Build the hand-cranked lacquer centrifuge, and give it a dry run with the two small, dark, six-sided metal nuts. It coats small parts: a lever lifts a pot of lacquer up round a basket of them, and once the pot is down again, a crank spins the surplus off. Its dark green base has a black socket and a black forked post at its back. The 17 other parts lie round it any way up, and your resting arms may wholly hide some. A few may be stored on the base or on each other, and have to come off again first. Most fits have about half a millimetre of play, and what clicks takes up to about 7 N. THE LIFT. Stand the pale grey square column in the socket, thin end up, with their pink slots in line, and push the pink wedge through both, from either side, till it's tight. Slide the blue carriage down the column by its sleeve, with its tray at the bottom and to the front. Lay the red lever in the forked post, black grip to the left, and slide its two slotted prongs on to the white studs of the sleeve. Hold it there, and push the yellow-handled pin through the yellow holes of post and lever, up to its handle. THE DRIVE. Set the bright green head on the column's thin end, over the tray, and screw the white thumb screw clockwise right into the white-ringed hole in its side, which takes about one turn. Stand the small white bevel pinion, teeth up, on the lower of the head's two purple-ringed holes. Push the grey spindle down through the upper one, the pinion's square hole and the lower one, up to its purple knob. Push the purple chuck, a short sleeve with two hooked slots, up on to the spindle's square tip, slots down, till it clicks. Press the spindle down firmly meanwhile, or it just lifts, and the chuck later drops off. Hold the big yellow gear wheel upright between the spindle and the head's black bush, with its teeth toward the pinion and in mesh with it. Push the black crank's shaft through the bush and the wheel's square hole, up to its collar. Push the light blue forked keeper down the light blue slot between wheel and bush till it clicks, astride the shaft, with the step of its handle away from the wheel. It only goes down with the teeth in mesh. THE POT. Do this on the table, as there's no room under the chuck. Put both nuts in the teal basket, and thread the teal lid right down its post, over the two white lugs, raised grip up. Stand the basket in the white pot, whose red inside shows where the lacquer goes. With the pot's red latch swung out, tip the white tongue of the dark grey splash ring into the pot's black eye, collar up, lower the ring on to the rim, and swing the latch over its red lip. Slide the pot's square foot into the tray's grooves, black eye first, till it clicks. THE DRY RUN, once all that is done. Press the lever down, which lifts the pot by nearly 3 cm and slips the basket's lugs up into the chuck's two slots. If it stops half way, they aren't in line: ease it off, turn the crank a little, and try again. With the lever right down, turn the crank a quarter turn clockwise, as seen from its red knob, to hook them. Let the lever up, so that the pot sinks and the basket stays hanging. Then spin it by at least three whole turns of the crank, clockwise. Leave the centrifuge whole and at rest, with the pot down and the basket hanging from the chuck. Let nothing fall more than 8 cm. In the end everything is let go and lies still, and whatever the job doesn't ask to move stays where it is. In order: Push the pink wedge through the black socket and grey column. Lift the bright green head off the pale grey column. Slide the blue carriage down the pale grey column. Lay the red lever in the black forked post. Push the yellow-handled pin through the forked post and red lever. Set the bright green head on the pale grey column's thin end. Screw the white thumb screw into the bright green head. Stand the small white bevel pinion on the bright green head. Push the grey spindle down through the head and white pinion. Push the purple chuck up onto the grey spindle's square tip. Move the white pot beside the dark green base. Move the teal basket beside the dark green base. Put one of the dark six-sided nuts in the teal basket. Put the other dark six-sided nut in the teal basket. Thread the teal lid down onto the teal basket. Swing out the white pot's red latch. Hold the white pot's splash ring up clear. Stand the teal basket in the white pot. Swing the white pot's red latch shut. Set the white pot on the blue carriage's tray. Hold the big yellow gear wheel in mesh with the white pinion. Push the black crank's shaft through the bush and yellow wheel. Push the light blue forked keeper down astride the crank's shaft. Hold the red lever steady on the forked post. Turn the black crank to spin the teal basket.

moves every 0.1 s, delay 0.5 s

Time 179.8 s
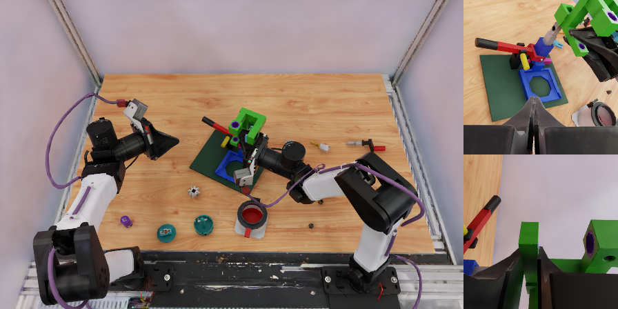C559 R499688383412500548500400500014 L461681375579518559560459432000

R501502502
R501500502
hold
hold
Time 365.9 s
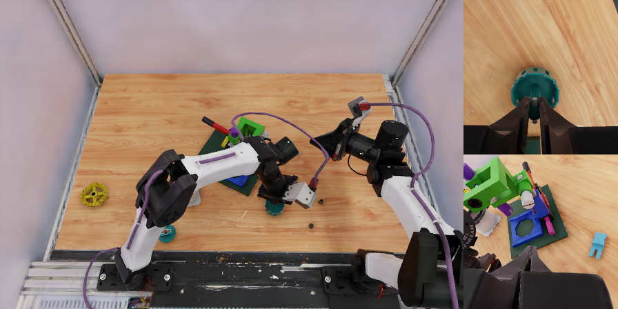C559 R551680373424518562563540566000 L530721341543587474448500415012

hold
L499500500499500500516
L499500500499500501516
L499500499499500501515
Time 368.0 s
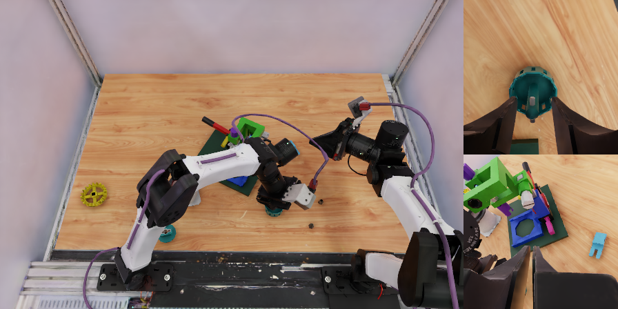C559 R551681373425519563564542564037 L530721340542587473448499415065

R516562479442531491500 L435438512537512498500
R520560466442532486500 L427456511532505501500
R523557456442532481500 L420474509525498505500
R526547448446529476500 L415497506513487508500
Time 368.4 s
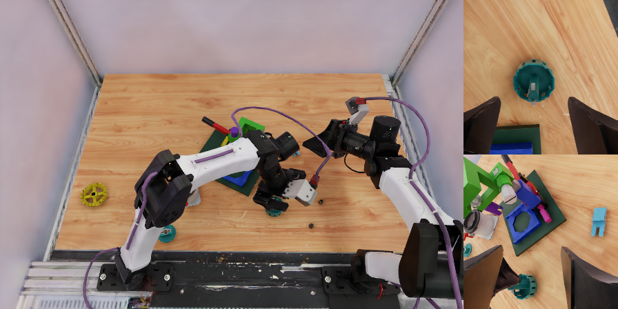C559 R552690375435540565572560535064 L527711341541588477444505417073

R529539444449527473500 L415510502504478509500
R531530443455523472500 L416524494495470509500
R531522444460520472500 L418530487490465509500
R525523453469514476500 L422534479486461508500
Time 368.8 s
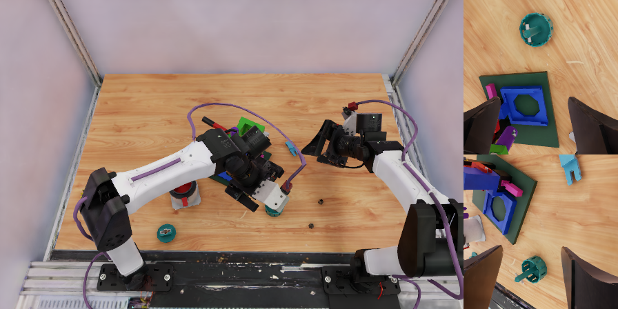C559 R556705371456575549580558483064 L507693342545589499439531427073

R520525463477510481500 L426535474485459508500
R514525473485506486500 L433534469485459507500
R511523480489503490500 L439534465485460506500
R508518482491502493500 L449532466487464505500
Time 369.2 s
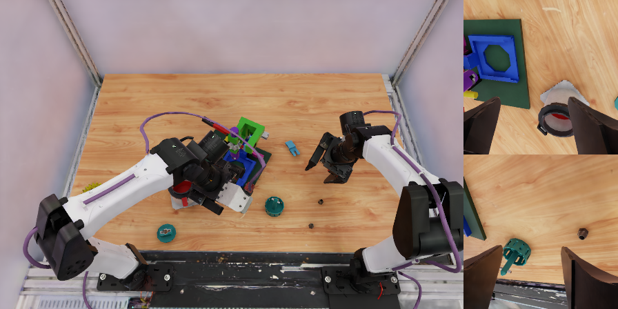C559 R561714359482597519581525447064 L482698341539592507455525414073

R507513485493501494500 L457530468488467505500
R506509487495501495500 L471530477491476504500
R506508487495500495500 L481532485494483503500
R505507487495500495500 L489528492497490502500
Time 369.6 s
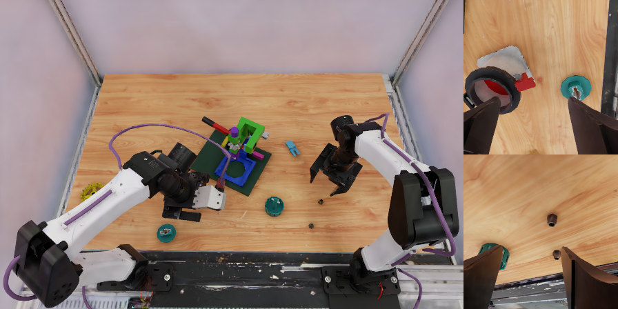C559 R564719353495600505579507439064 L462707333531595506491509401073

R505507487495500495500 L495523498500494501500
R505506488495500496500 L499514503503497500500
R504504490496500497500 L500509504503498500500
R503502493497500498500 L499506503503498500500
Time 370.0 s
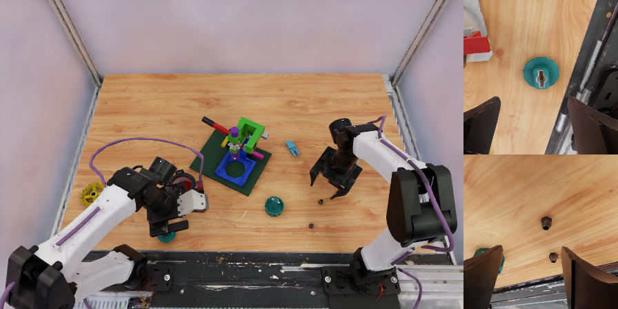C559 R565721352496600503579505438064 L451717324526597502518497402073

R501501495 L499505502
R500500497 L498505501
L498505500
L498504500
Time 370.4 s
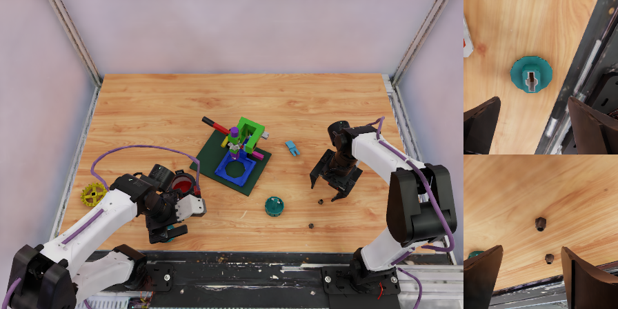C559 R566722351499600502579502438064 L450720323526597502521497402073

L498502501
L498501502
L498501501
L498501501
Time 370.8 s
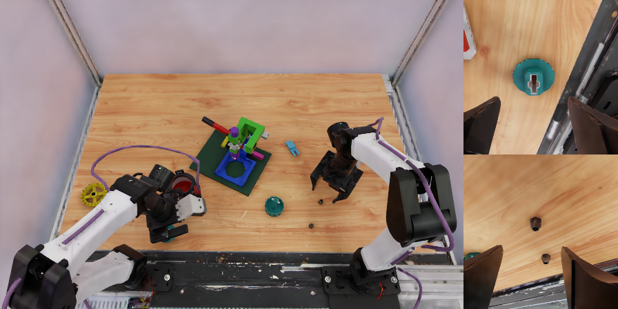C559 R566723350500600500579500438064 L450721324526597503521497402073

hold
hold
hold
hold
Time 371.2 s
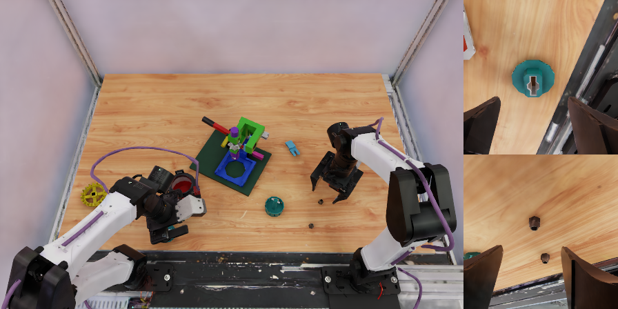C559 R566723350500600500579500438064 L450721324526596504522498403073

hold
R500505501500501501483
R501510501500501501483
R501516500500501501487
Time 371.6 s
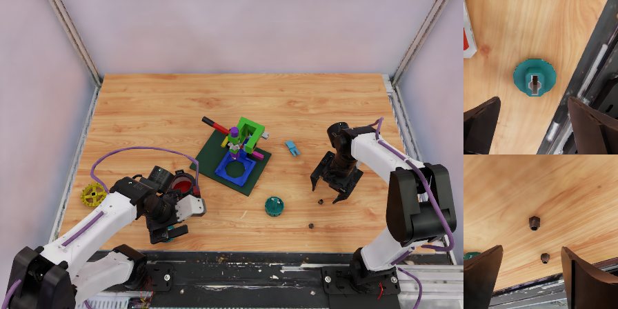C559 R566723350500600500579500438064 L450721324525597505523499403073

R501518499
R500514501
R500511504
R499510505503501502500
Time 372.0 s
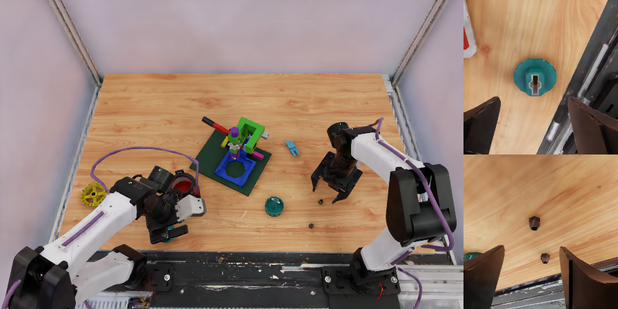C559 R566723349500600499579499438049 L450721324525597505523499403073

R500511504
R500512503
R499511504
R499511504
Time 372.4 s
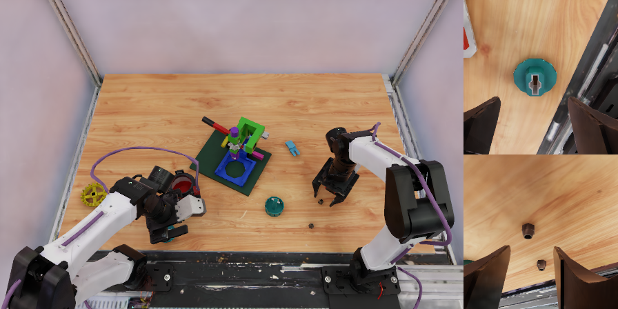C559 R566727348501600497579498438048 L450721324525597505523499403073

R499509504
R499506503
R499503503
R499502502
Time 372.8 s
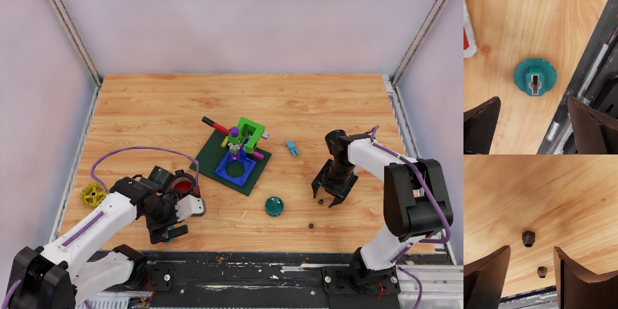C559 R566730348501600498579498438048 L450721324525597505523499403073

R500502502
R500502501
hold
R500501501500501501460
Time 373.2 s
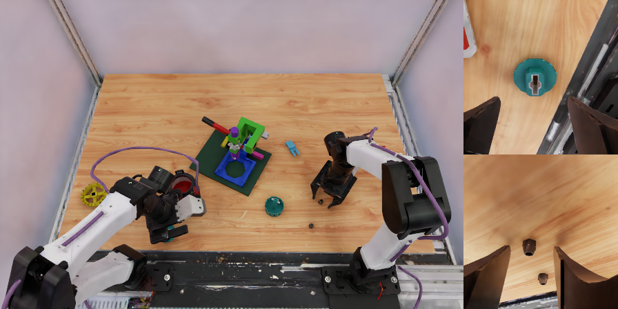C559 R566732348501600499579499438048 L450721324525597505523499403073

R500500501500501501460
R500500501500500500463
R500499500500500500487
R500500500500500500487
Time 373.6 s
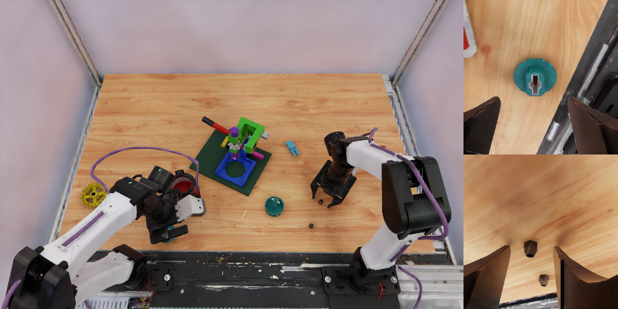C559 R566733349500600499579499438048 L450721324525597505523499403073

R500499500500500500487
hold
hold
hold
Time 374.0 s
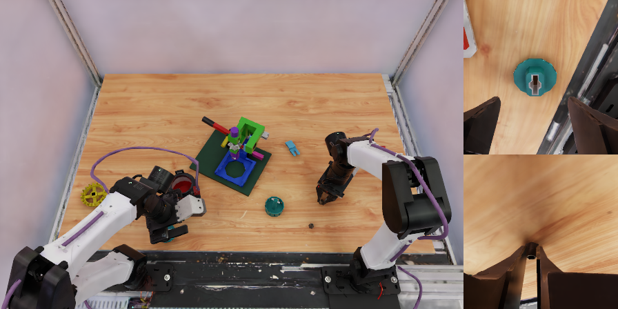C559 R566733349500600499578500438013 L450721324525597505523499403073

hold
R500489499499500499490
R499479497498499499490
R494464502500501500490
R488452507502503500490
R468451510503504501490
R448457509502504501490
R436468501499504501490
R434476496497506501490
R441487492496507500490
